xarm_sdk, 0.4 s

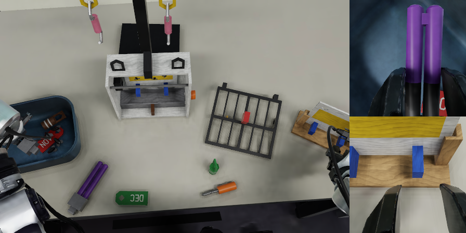R 252 -373 57, 64 -38 -67, -51 -86 0, 29. L 334 345 68, 25 33 -91, 81 -59 1, 26. Camera 64 3 709, 41 -2 -91, -6 -100 0
right.set_servo_cartesian([252.3, -372.6, 57.3, -179.8, -48.2, -31.0])
right.set_gripper_position(307)
left.set_servo_cartesian([333.7, 345.1, 68.0, 179.6, -24.3, 54.0])
left.set_gripper_position(272)

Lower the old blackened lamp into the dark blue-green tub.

right.set_servo_cartesian([252.7, -372.2, 57.5, -179.7, -48.3, -31.0])
right.set_gripper_position(295)
left.set_servo_cartesian([334.1, 346.7, 40.3, 180.1, -25.1, 53.4])
left.set_gripper_position(124)
